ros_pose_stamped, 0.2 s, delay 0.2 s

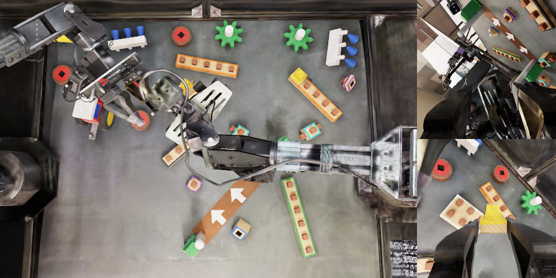R 188 33 145, 67 21 -72, 62 -70 37, 30. L 125 120 196, -70 -55 -45, 67 -31 -67, 51. Camera -6 -8 861, 12 1 -99, 0 -100 -1
right_pose: {position: {x: 0.1883, y: 0.0334, z: 0.1454}, orientation: {x: 0.842, y: 0.386, z: 0.374, w: 0.046}}
right_gripper: {position: 0.0304}
left_pose: {position: {x: 0.1254, y: 0.1203, z: 0.1959}, orientation: {x: -0.618, y: -0.586, z: 0.522, w: 0.050}}
left_gripper: {position: 0.0508}

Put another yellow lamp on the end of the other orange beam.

right_pose: {position: {x: 0.1927, y: 0.0363, z: 0.1577}, orientation: {x: 0.843, y: 0.375, z: 0.383, w: 0.036}}
right_gripper: {position: 0.0000}
left_pose: {position: {x: 0.1839, y: 0.1026, z: 0.1958}, orientation: {x: -0.525, y: -0.642, z: 0.554, w: 0.070}}
left_gripper: {position: 0.0514}
